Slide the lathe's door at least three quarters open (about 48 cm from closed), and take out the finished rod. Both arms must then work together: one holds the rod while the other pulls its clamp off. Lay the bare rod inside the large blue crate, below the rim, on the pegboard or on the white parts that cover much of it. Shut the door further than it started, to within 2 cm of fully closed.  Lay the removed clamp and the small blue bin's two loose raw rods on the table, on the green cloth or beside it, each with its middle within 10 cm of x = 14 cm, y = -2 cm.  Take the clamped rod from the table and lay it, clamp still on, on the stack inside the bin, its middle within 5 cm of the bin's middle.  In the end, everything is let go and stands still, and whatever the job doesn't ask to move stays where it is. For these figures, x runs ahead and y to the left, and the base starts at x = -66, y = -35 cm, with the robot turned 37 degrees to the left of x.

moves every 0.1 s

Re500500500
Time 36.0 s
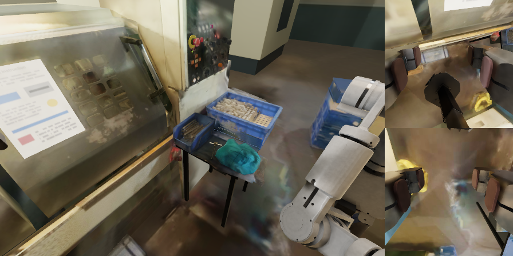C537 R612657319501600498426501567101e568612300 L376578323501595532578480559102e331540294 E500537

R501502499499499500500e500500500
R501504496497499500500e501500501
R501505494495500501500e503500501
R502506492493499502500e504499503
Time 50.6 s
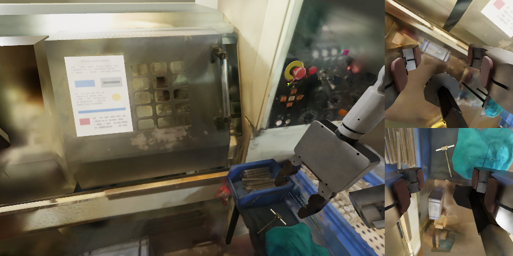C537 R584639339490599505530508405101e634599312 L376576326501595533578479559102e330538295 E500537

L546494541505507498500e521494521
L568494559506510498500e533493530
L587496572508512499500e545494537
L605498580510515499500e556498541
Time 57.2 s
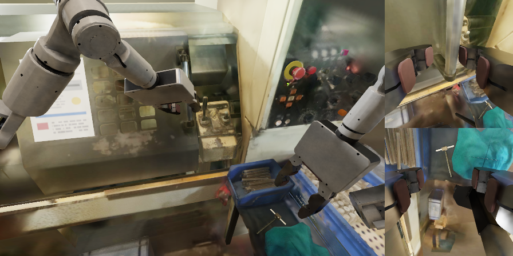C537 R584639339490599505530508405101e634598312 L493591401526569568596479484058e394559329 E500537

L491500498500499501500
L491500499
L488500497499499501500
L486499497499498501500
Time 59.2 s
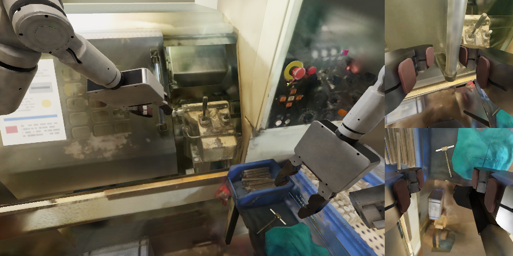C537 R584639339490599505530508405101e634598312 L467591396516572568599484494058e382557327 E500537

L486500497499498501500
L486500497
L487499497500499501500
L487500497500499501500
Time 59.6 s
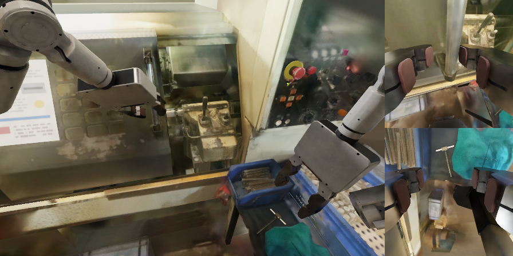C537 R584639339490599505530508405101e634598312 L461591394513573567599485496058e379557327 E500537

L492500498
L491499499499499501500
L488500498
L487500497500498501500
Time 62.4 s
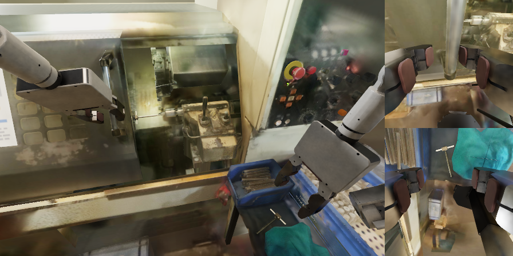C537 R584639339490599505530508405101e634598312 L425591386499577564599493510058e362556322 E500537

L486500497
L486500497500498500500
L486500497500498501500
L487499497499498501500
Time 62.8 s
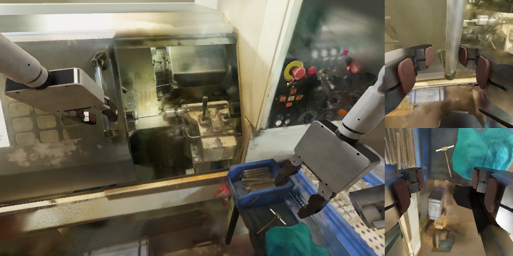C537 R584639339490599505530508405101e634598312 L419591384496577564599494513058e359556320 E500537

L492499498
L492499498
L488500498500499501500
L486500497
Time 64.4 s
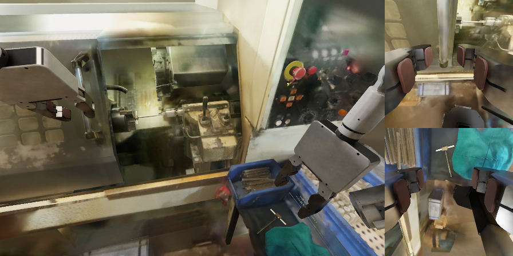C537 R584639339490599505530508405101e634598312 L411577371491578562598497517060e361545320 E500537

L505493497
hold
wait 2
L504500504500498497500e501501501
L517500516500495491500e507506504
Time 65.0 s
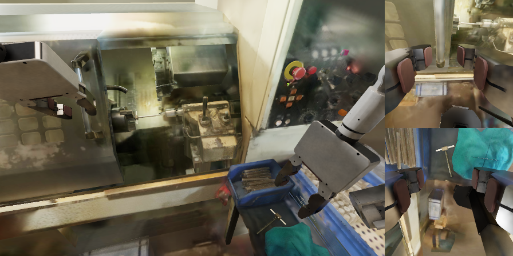C537 R584639339490599505530508405101e634598312 L414576373493578562598493520060e364545321 E500537

L533501531501490484500e515512508
L544504545501484478500e521517510
L549508558500480474500e527523512
L547515569500476472500e531529512
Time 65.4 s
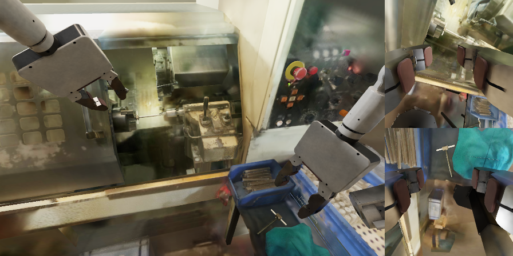C537 R584639339490599505530508405101e634598312 L432577396504577564580460544060e373553325 E500537

L541525577499472471500e534534510
L530537580499470473500e537537508
L518549578499469477500e538539505
L508562572499469480500e539539501
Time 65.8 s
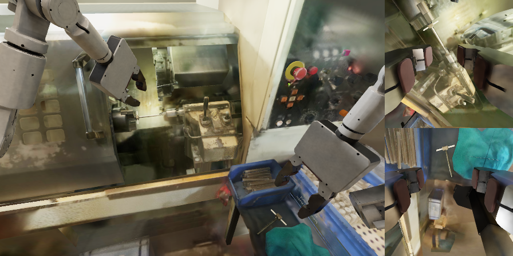C537 R584639339490599505530508405101e634598312 L442593431503575566530436571060e388568327 E500537

L500570561499471484500e536538498
L494574548500475489500e534535495
L491572535500479493500e530531493
L492562523500484496500e525524493
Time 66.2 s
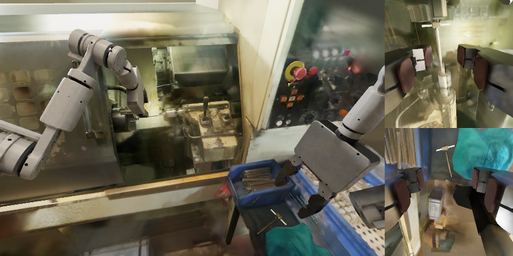C537 R584639339490599505530508405101e634598312 L439622452490574566492433574060e402582326 E500537

L494548514500488498500e519518494
L498529506500494499500e511510496
L500511501e503505498
hold
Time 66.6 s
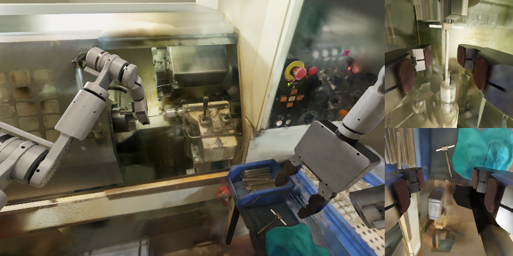C537 R584639339490599505530508405101e634598312 L437633454485574565484433573060e406586324 E500537

hold
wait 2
L500503504500500500489
L499506507500501501489
L499507507
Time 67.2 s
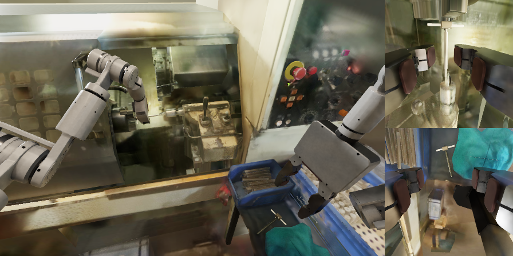C537 R584639339490599505530508405101e634598312 L437634456486574565485433573047e407586324 E500537

L499506507
L499505507500501501500
L499504506
L499504505
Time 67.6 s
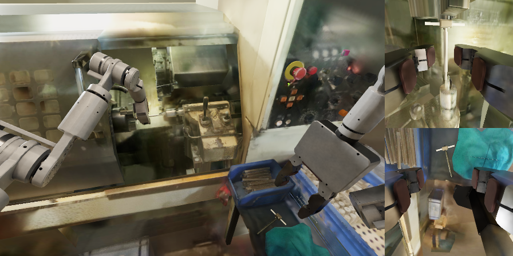C537 R584639339490599505530508405101e634598312 L437637459486574565486433573048e408585324 E500537

L500504504
L500503504499501501500
L500501502
L499501502500500500496
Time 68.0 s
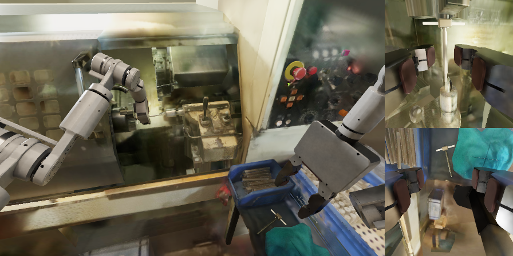C537 R584639339490599505530508405101e634598312 L437638461486575565487433573045e409584325 E500537

L499502503
L499503503
L500503502
L500502502
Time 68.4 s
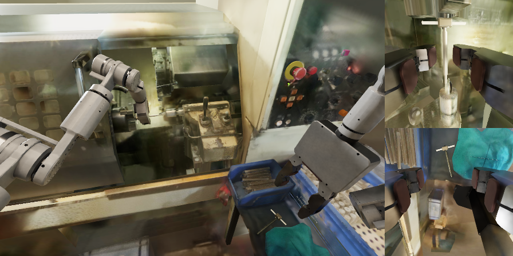C537 R584639339490599505530508405101e634598312 L436639462486575565487433573043e409584325 E500537

L500502502
L499502501
L499501501
L500501502
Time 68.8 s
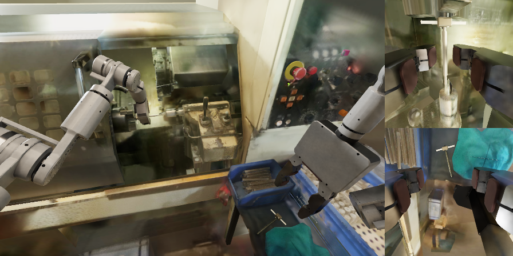C537 R584639339490599505530508405101e634598312 L436640462486575565487433573043e409584325 E500537

L500502502
L499501501
L499501501
L500501501500500500495
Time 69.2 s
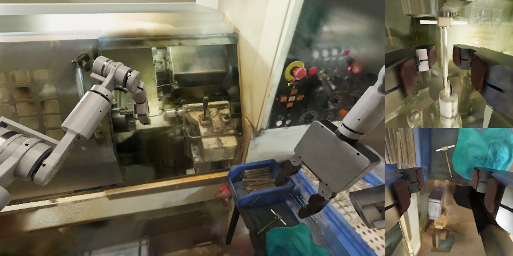C537 R584639339490599505530508405101e634598312 L436641463486575565487433573039e409584325 E500537

L500501501500500500495
L500501502
L500502502
L500502501
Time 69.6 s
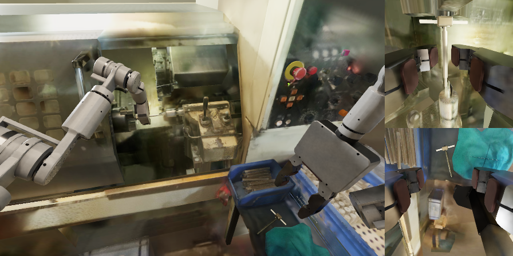C537 R584639339490599505530508405101e634598312 L436641464486575565487433573036e410584325 E500537

hold
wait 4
L499500501500500500495
L498500502500500500495
hold
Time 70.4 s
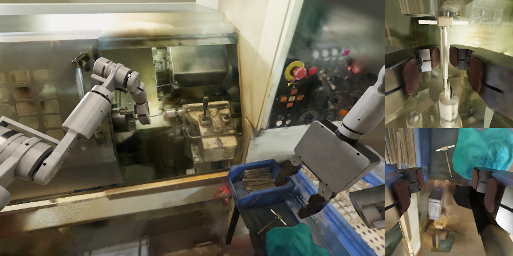C537 R584639339490599505530508405101e634598312 L436642464486575565487433573030e410584325 E500537

L499500501500500500495
L499501501500500500495
L499500500500500500496
L500500500500500500494
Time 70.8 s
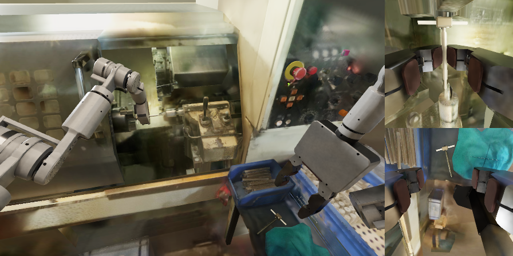C537 R584639339490599505530508405101e634598312 L435642464486575565487433573019e410584325 E500537

hold
hold
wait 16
L500499499
hold
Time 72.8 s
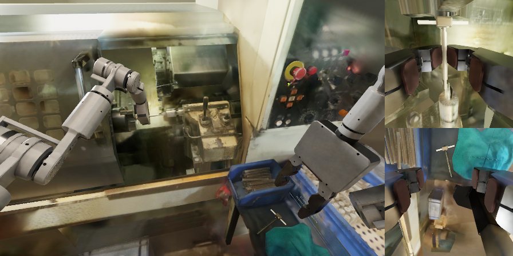C537 R584639339490599505530508405101e634598312 L435642464486575565487433574018e410584325 E500537

L500499500
L500498499
L500498499
L500498499
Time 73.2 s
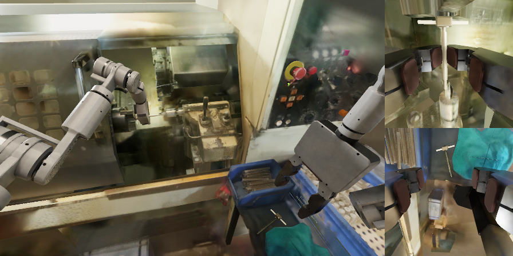C537 R584639339490599505530508405101e634598312 L435641464486575565487434574018e410584325 E500537

L500498499
L500498499
hold
L500499500
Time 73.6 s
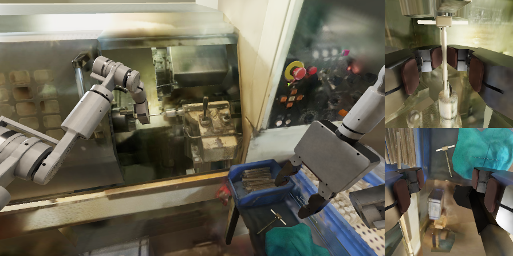C537 R584639339490599505530508405101e634598312 L436641463486574565488433573018e409584325 E500537

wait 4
L500499500
hold
L500498500
L500497500
L500497501
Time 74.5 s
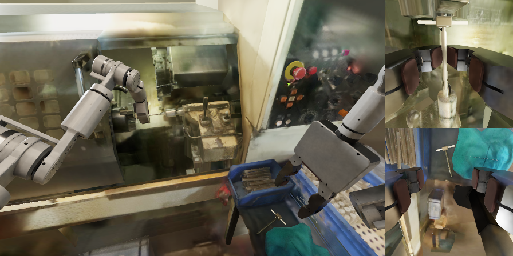C537 R584639339490599505530508405101e634598312 L435640463485574565487433573018e409583325 E500537

L500497501
L500497501
L500498500
L500498500
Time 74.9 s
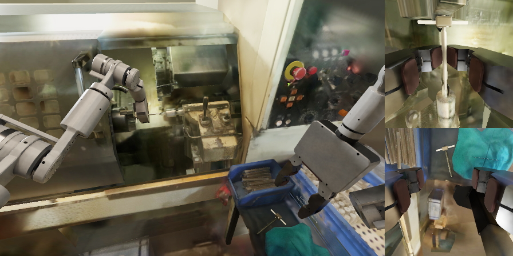C537 R584639339490599505530508405101e634598312 L435639464485574565487433573018e409582325 E500537

hold
hold
hold
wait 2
L503492493
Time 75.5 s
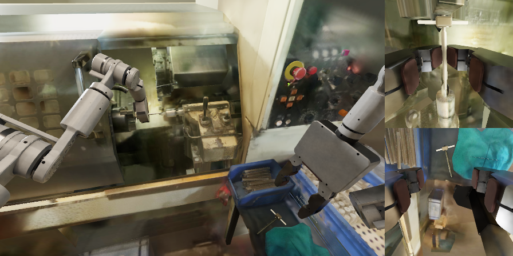C537 R584639339490599505530508405101e634598312 L435638463485575565488434574018e409582325 E500537

L505484487
L508473479
L511466471500499499500
L517468468500496493500
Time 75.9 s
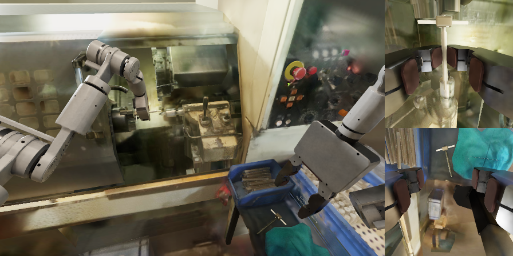C537 R584639339490599505530508405101e634598312 L440627452486575564485434574018e408582325 E500537

L521472466499493488500
L515482477499495491500
L509490488500497495500
L507494490500498496500
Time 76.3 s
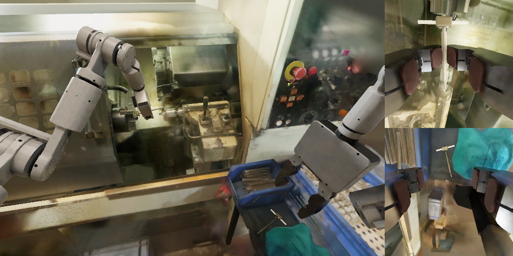C537 R584639339490599505530508405101e634598312 L445620443490577563472437573018e408581325 E500537

L507494490499498496500
L507493490499497496500
L507493490500497495500
L506495491500498496500
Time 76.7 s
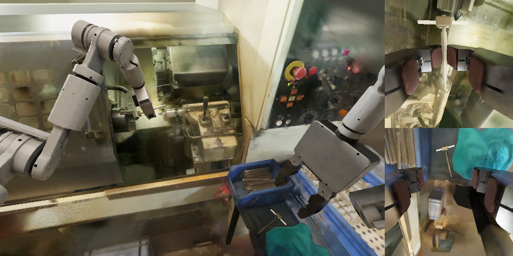C537 R584639339490599505530508405101e634598312 L448617439493578562465440572018e409581325 E500537

L506495491500498496500
L507494490499497496500
L507493490499497496500
L507493490500498495500
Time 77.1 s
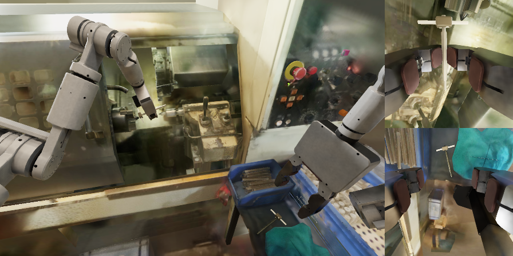C537 R584639339490599505530508405101e634598312 L451615435496579561458443571018e410580325 E500537

L507494490500498495500
L507494491500497496500
L506495491499497496500
L507494491499498496500
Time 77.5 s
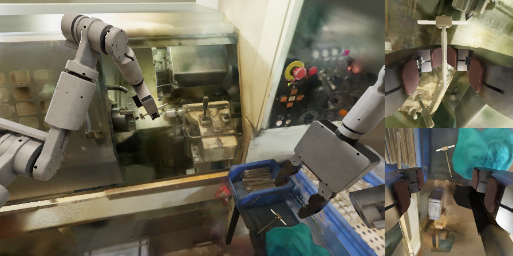C537 R584639339490599505530508405101e634598312 L454613430498580560452447570018e410581325 E500537

L507494491500498496500
L507494490500497496500
L506494490499497495500
L507493490499498495500
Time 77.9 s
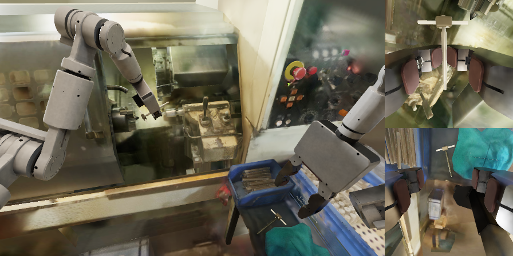C537 R584639339490599505530508405101e634598312 L456610426501580559446451568018e411580325 E500537

L507493490500497496500
L506495491500497497500
L506495491499498496500
L506494490499498495500
